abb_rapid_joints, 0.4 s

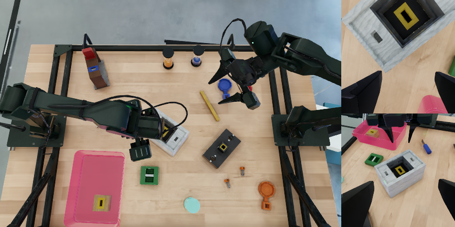R joints -29 67 66 -45 -41 -37, 56 -143 272, -30 77 -56, 93 36 -1, 65. L joints -8 104 90 -69 -7 -21, -37 94 140, 11 -14 -98, -97 -22 -8, 55. Camera -226 -8 932, 31 0 -95, 0 -100 -1
T_ROB_R: MoveAbsJ [-28.9,67.4,65.6,-45.2,-41.1,-36.6], vmax, fine, tool0;
T_ROB_R: g_MoveTo 65.5;
T_ROB_L: MoveAbsJ [-7.6,104.1,90.5,-68.5,-7.0,-21.1], vmax, fine, tool0;
T_ROB_L: g_MoveTo 54.7;

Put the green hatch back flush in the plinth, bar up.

T_ROB_R: g_MoveTo 65.6;
T_ROB_L: MoveAbsJ [-9.3,104.9,91.4,-68.9,-6.3,-20.4], vmax, fine, tool0;
T_ROB_L: g_MoveTo 55.2;
